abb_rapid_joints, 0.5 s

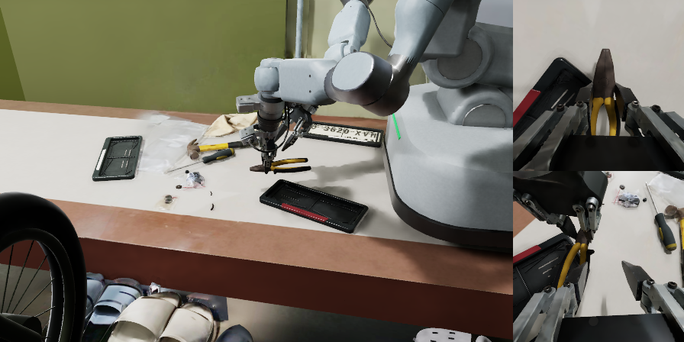R joints -31 52 -63 104 66 -21 49, 357 -27 126, 54 23 -81, 55 -82 13, 50. L joints 34 -65 34 -82 -121 20 -64, 394 35 77, 8 -17 -98, 31 -93 18, 28. Camera 261 1202 754, 12 -85 -51, -99 -13 0
T_ROB_R: MoveAbsJ [-31.4,52.3,-62.8,103.9,65.6,-20.6,48.7], vmax, fine, tool0;
T_ROB_R: g_MoveTo 49.6;
T_ROB_L: MoveAbsJ [33.5,-64.9,34.2,-81.7,-120.6,19.9,-63.9], vmax, fine, tool0;
T_ROB_L: g_MoveTo 27.8;

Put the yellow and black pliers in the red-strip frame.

T_ROB_R: MoveAbsJ [-23.7,52.9,-59.2,93.4,70.9,-28.4,34.0], vmax, fine, tool0;
T_ROB_R: g_MoveTo 48.3;
T_ROB_L: MoveAbsJ [34.1,-59.1,39.8,-87.9,-116.0,28.0,-62.7], vmax, fine, tool0;
T_ROB_L: g_MoveTo 0.0;
